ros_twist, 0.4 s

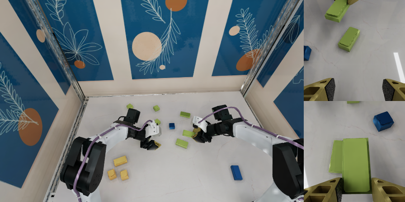R 366 -137 85, 26 63 -73, 93 -36 2, 31. L 335 53 95, 0 -82 -57, -100 0 0, 54. Camera -56 76 814, 68 0 -74, -2 -100 -3

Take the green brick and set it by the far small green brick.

right_twist: {linear: {x: -0.025, y: 0.103, z: 0.008}, angular: {x: -0.01, y: 0.01, z: 0.38}}
right_gripper: {position: 0.000}
left_twist: {linear: {x: 0.001, y: 0.000, z: -0.001}, angular: {x: 0.00, y: 0.01, z: 0.00}}
left_gripper: {position: 0.055}
